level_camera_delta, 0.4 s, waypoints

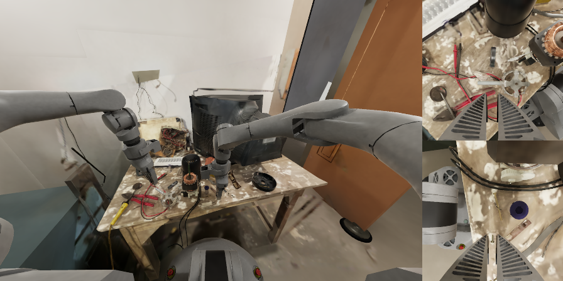R 43 574 454, -2 100 0, -8 0 100, 14. L -287 462 451, 7 99 12, 85 0 -52, 19. Base. Camera 589, 0 45 89, 100 -1 0

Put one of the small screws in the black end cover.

R500501499499500500486 L500500500500500500499 B500500500
